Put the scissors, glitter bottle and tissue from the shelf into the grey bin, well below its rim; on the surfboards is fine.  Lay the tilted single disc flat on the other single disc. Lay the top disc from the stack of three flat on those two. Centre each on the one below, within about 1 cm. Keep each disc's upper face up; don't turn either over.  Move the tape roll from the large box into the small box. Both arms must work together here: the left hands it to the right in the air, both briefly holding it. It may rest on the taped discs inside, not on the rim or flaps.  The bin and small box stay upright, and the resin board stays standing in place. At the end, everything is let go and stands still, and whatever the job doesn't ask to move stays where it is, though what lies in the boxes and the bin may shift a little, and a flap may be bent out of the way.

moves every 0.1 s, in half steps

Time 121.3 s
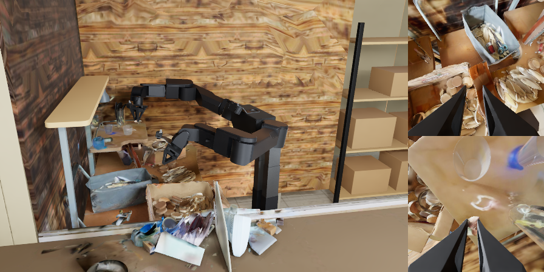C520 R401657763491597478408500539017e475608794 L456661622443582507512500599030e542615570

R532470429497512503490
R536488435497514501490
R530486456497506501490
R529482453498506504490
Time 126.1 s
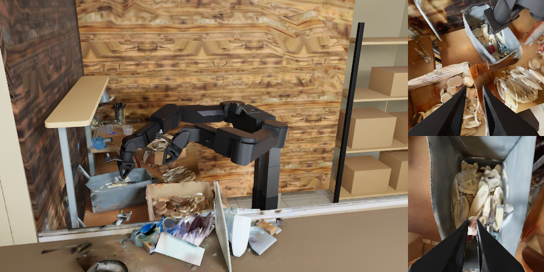C520 R402694646477597488456501590015e458626710 L457661622443582507512500599030e542615570

R481526498
R487520501
R496528500e499528497
R494522498e498524499
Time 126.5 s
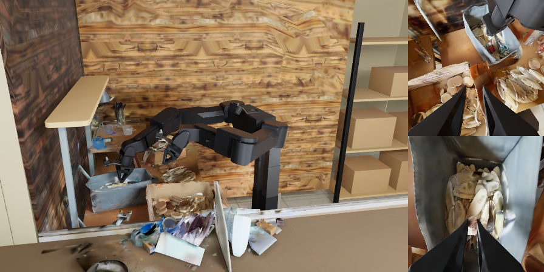C520 R399700646475596490457498590015e458630708 L457661622443582507512500599030e542615570

R500524496
R502512496
R498504495
R495502496
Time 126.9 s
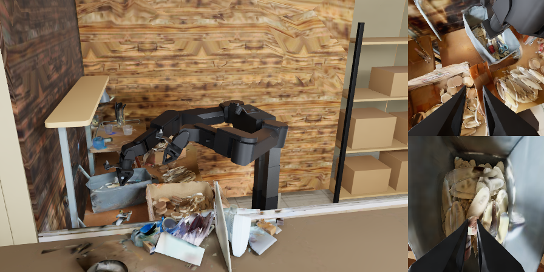C520 R400704646476596490457499590015e458633708 L457661622443582507512500599030e542615570

R499508497
R499510497
R500506496
R497506497
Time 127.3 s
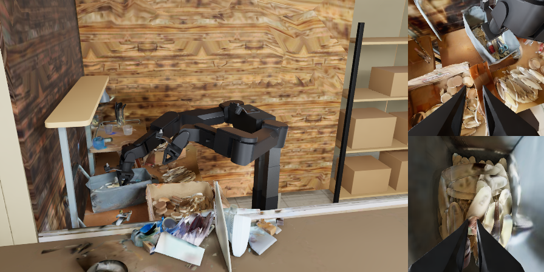C520 R400707646476596489457499590015e458635707 L457661622443582507512500599030e542615570

R498504495
hold
hold
hold
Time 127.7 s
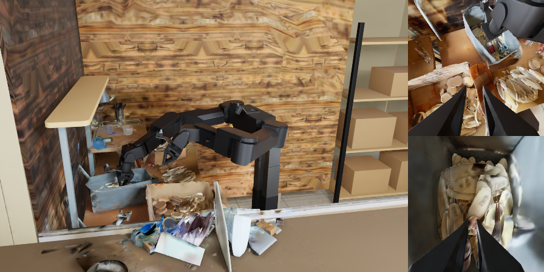C520 R399708646476596489457499590015e458636707 L457661622443582507512500599030e542615570

hold
hold
R501498498500500500520
R503498499500500500520
